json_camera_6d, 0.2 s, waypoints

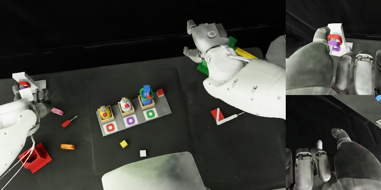R 146 -170 815, -14 -11 99, -20 98 8, 39, tips -55 -70 201, -51 -118 200, -27 -76 100, -7 -79 93, 14 -82 84. L -408 -30 932, -35 -80 48, 53 25 81, 66, tips -55 58 198, -53 136 199, -26 77 98, -6 78 94, 16 80 88. Camera 1028, 0 -33 -94
{"right": {"position": [0.146, -0.170, 0.815], "rotation": [0.970, 0.187, 0.153, -0.200, 0.977, 0.078], "gripper": 0.039, "thumb": [-0.055, -0.070, 0.201], "index": [-0.051, -0.118, 0.200], "middle": [-0.027, -0.076, 0.100], "ring": [-0.007, -0.079, 0.093], "little": [0.014, -0.082, 0.084]}, "left": {"position": [-0.408, -0.030, 0.932], "rotation": [0.771, -0.541, -0.336, 0.531, 0.254, 0.809], "gripper": 0.066, "thumb": [-0.055, 0.058, 0.198], "index": [-0.053, 0.136, 0.199], "middle": [-0.026, 0.077, 0.098], "ring": [-0.006, 0.078, 0.094], "little": [0.016, 0.080, 0.088]}}

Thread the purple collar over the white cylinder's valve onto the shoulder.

{"right": {"position": [0.146, -0.170, 0.815], "rotation": [0.970, 0.186, 0.153, -0.200, 0.977, 0.078], "gripper": 0.042, "thumb": [-0.055, -0.071, 0.201], "index": [-0.051, -0.118, 0.200], "middle": [-0.027, -0.076, 0.100], "ring": [-0.007, -0.079, 0.093], "little": [0.014, -0.082, 0.085]}, "left": {"position": [-0.429, 0.003, 0.951], "rotation": [0.599, -0.706, -0.378, 0.659, 0.166, 0.734], "gripper": 0.069, "thumb": [-0.054, 0.058, 0.198], "index": [-0.053, 0.135, 0.199], "middle": [-0.026, 0.077, 0.099], "ring": [-0.006, 0.078, 0.094], "little": [0.016, 0.080, 0.088]}}
